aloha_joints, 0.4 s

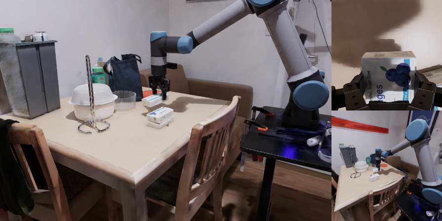R joints -176 -60 93 -122 -90 115, 629 181 93, -1 0 -100, -93 36 1, 60. Camera 45 1229 446, 44 -83 -34, -89 -46 0
[-3.068, -1.053, 1.615, -2.127, -1.570, 2.008, 0.70]

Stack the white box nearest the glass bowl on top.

[-2.948, -1.148, 1.773, -2.220, -1.477, 1.856, 0.70]
